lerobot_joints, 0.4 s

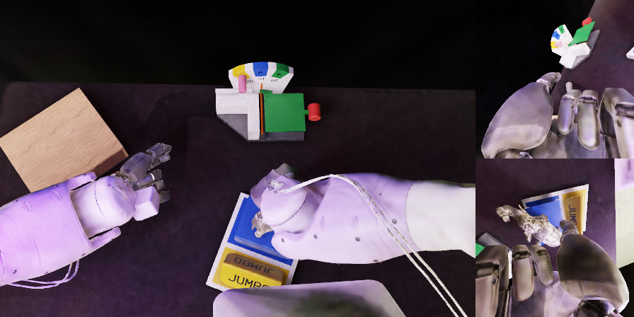R joints 127 -6 -52 107 -47 7 -36, 373 -15 126, -16 -26 -95, -97 -16 20, 65, tips -64 -56 200, -60 -130 200, -28 -77 100, -9 -79 93, 10 -87 83. L joints 116 -50 -56 103 66 -19 0, 496 192 149, 62 -74 -24, -16 19 -97, 22, tips -48 80 195, -47 110 195, -23 75 103, -3 77 97, 16 85 87. Camera 172 64 1050, 33 -1 -95, -2 -100 0
{"right_j1.pos": 126.9, "right_j2.pos": -5.9, "right_j3.pos": -51.7, "right_j4.pos": 106.9, "right_j5.pos": -46.8, "right_j6.pos": 6.7, "right_j7.pos": -35.6, "right_grip.pos": 69, "right_thumb_x.pos": -64.4, "right_thumb_y.pos": -55.6, "right_thumb_z.pos": 200.4, "right_index_x.pos": -60.1, "right_index_y.pos": -130.2, "right_index_z.pos": 200.1, "right_middle_x.pos": -27.7, "right_middle_y.pos": -76.6, "right_middle_z.pos": 99.6, "right_ring_x.pos": -8.8, "right_ring_y.pos": -79.0, "right_ring_z.pos": 93.1, "right_little_x.pos": 9.5, "right_little_y.pos": -86.9, "right_little_z.pos": 82.8, "left_j1.pos": 115.7, "left_j2.pos": -49.7, "left_j3.pos": -55.9, "left_j4.pos": 102.7, "left_j5.pos": 66.1, "left_j6.pos": -18.6, "left_j7.pos": 0.5, "left_grip.pos": 23, "left_thumb_x.pos": -47.8, "left_thumb_y.pos": 80.2, "left_thumb_z.pos": 195.1, "left_index_x.pos": -46.5, "left_index_y.pos": 109.6, "left_index_z.pos": 194.9, "left_middle_x.pos": -22.6, "left_middle_y.pos": 75.2, "left_middle_z.pos": 102.6, "left_ring_x.pos": -2.9, "left_ring_y.pos": 77.1, "left_ring_z.pos": 96.9, "left_little_x.pos": 15.6, "left_little_y.pos": 84.7, "left_little_z.pos": 87.3}

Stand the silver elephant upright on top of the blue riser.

{"right_j1.pos": 128.7, "right_j2.pos": -5.9, "right_j3.pos": -51.5, "right_j4.pos": 107.6, "right_j5.pos": -45.6, "right_j6.pos": 7.1, "right_j7.pos": -35.3, "right_grip.pos": 72, "right_thumb_x.pos": -64.4, "right_thumb_y.pos": -55.6, "right_thumb_z.pos": 200.4, "right_index_x.pos": -59.7, "right_index_y.pos": -129.4, "right_index_z.pos": 200.1, "right_middle_x.pos": -27.6, "right_middle_y.pos": -76.5, "right_middle_z.pos": 99.7, "right_ring_x.pos": -8.8, "right_ring_y.pos": -79.0, "right_ring_z.pos": 93.1, "right_little_x.pos": 9.5, "right_little_y.pos": -86.9, "right_little_z.pos": 82.8, "left_j1.pos": 115.7, "left_j2.pos": -49.7, "left_j3.pos": -55.9, "left_j4.pos": 102.7, "left_j5.pos": 66.1, "left_j6.pos": -18.6, "left_j7.pos": 0.5, "left_grip.pos": 26, "left_thumb_x.pos": -47.4, "left_thumb_y.pos": 81.0, "left_thumb_z.pos": 194.8, "left_index_x.pos": -46.4, "left_index_y.pos": 109.2, "left_index_z.pos": 194.8, "left_middle_x.pos": -22.6, "left_middle_y.pos": 75.2, "left_middle_z.pos": 102.6, "left_ring_x.pos": -2.9, "left_ring_y.pos": 77.1, "left_ring_z.pos": 96.9, "left_little_x.pos": 15.6, "left_little_y.pos": 84.7, "left_little_z.pos": 87.3}
